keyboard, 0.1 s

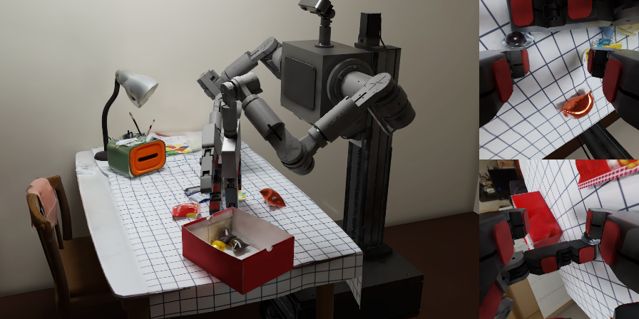R -96 780 1735, -1 49 -87, 20 85 48, 106. L -18 807 1810, 4 93 36, 13 -36 92, 106. Camera 851, 0 34 94, 100 0 0

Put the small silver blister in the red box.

R> a2 l1 L> a1 s1
